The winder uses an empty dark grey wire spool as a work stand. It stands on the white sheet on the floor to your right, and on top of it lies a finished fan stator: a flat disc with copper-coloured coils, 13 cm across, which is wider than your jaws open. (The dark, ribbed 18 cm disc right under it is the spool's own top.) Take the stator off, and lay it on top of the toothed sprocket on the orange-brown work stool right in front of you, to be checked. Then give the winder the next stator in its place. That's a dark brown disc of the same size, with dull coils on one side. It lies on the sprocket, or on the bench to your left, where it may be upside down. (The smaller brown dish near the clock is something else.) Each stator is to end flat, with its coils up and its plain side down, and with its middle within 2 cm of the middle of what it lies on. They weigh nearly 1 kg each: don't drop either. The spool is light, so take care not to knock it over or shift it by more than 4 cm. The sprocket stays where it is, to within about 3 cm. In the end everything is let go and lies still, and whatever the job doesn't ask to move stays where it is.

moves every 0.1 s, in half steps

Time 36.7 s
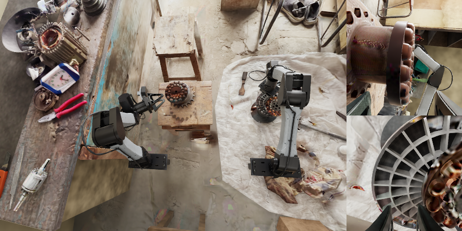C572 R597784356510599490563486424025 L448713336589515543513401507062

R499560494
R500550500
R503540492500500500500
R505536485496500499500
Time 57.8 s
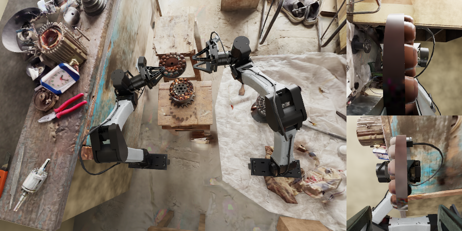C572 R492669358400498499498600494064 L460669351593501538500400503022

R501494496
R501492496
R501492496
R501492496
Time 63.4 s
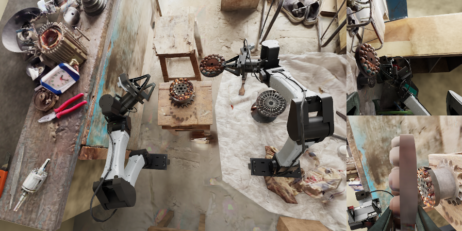C572 R529688360408524530520597485022 L447658334572501569507400494084

R650442414526482511490 L451578523465470502500
R641446410525486517490 L458584527465478500500
R630444414526488523490 L461582525466480498500
R621446419529494528490 L463580524466482498500
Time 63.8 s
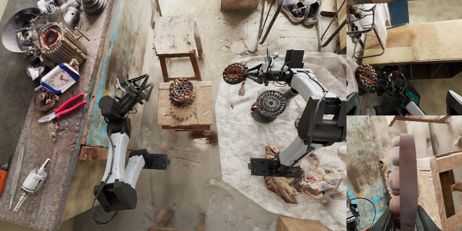C572 R555702353415538536532592478022 L446658335569502572508401495084

R615450426531498532490 L463580522466484498500
R610460433532504536490 L465580522466484498500
R609472441529508540490 L465580522468484498500
R605486448528512544490 L472576517468486496500
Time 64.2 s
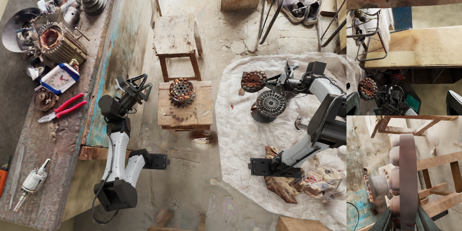C572 R577714345422545543538589477022 L443662336566505575508400500084

R606494453526516546490 L484560509474492497500
R606494457526522546490 L491536502482496499500
R605486462528526546490 L498518500490500498500
R609480473532532547490 L500508500
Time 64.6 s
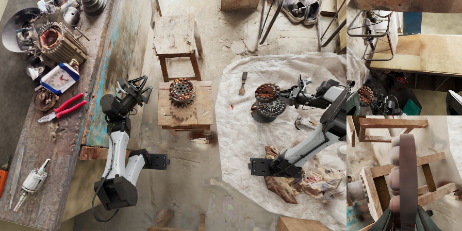C572 R596733335427550547540587471022 L441668337563512576508401509084

R613476482534536545490
R603474491535538543490
R593476495535538543490
R565476500534536545490 L500496498
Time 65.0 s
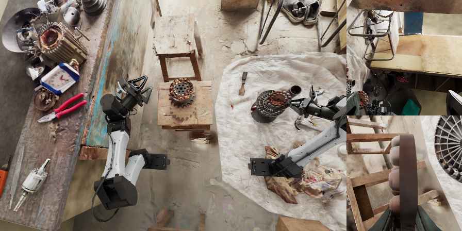C572 R613749329434552554540586468022 L441669337563513576507401510084

R550478505534534547490 L500496498
R535480509536534547490 L500496498
R530482512536536549490 L502496498
R528480515536536547490 L502496498
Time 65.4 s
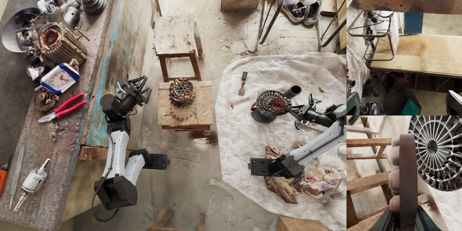C572 R618764325436552557540585466022 L441669337563513577507401510084

R530478516536538547490 L502496498
R527446521536534547490 L502496498
R520416526538532550490 L502496500
R515392531538530550490
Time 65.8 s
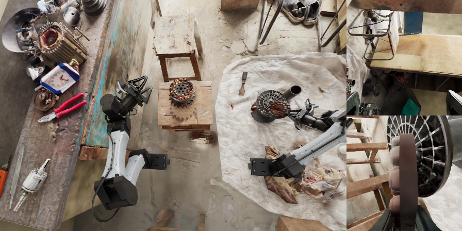C572 R620774323440554559541584465022 L441669337564512576507401510084

R510384532537528552490
R506384532537528554490
R506384532537528554490
R504384531537528554490
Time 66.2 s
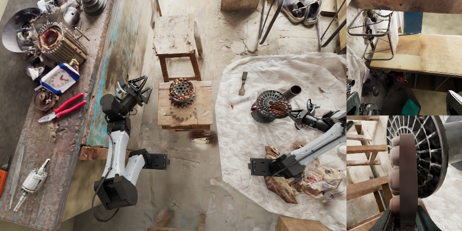C572 R622774322441554560540584464022 L441669337564512576507401510084

R496386534537524554490
R489388539538522550490
R484390542540518548490
R486398542539518544490
